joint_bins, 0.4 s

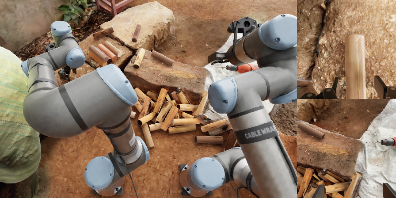R joints -71 -53 -112 -77 80 16, 377 -273 440, 50 -1 -87, 0 -100 1, 88. L joints -56 -98 -106 -59 102 -34, 499 445 193, -2 23 -97, 92 -37 -10, 57. Camera -96 20 964, 50 0 -86, 0 -100 0

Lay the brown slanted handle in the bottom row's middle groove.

128 128 128 128 128 128 255 129 125 125 134 128 129 167
